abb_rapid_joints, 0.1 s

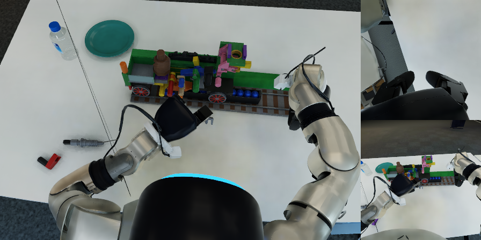R joints -73 -46 78 37 -19 33 76, 309 -236 107, -70 7 -71, 68 -20 -70, 21, tips -15 65 132, -15 94 129, -51 38 63. L joints -14 38 -43 -34 64 15 -1, 275 12 136, 51 -36 -79, 37 -73 57, 12, tips 3 70 124, 4 89 130, 43 37 57. Camera -4 10 699, 44 6 -90, 14 -99 0
T_ROB_R: MoveAbsJ [-72.8,-45.9,77.8,37.4,-18.6,32.6,75.7], vmax, fine, tool0;
T_ROB_R: g_MoveTo 20.8;
T_ROB_R: Set_thumb [-14.9,65.2,131.5];
T_ROB_R: Set_index [-14.8,93.6,128.8];
T_ROB_R: Set_middle [-50.7,38.3,62.9];
T_ROB_L: MoveAbsJ [-13.9,37.8,-42.9,-34.4,63.8,15.4,-0.8], vmax, fine, tool0;
T_ROB_L: g_MoveTo 12.3;
T_ROB_L: Set_thumb [2.5,69.8,124.2];
T_ROB_L: Set_index [3.7,89.1,129.7];
T_ROB_L: Set_middle [42.7,37.0,57.3];

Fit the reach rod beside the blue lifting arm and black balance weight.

T_ROB_R: g_MoveTo 27.4;
T_ROB_R: Set_thumb [-14.8,65.9,131.3];
T_ROB_R: Set_index [-14.5,92.8,128.5];
T_ROB_L: MoveAbsJ [-17.5,34.7,-43.5,-28.2,71.6,15.8,7.7], vmax, fine, tool0;
T_ROB_L: g_MoveTo 0.0;
T_ROB_L: Set_thumb [2.5,69.7,124.2];
T_ROB_L: Set_index [3.7,89.4,129.8];
T_ROB_L: Set_middle [42.7,37.0,57.2];
